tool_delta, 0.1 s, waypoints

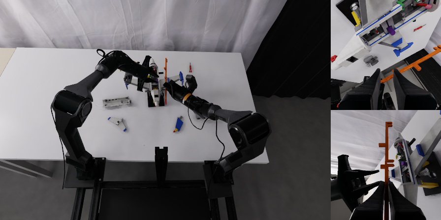R 25 713 536, -65 25 72, 36 93 0, 7. L -34 706 571, 67 72 17, 23 -42 88, 22. Camera 918, 2 87 49, 100 -2 0

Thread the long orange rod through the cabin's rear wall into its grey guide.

R500501500500500499493 L491532493491484459501
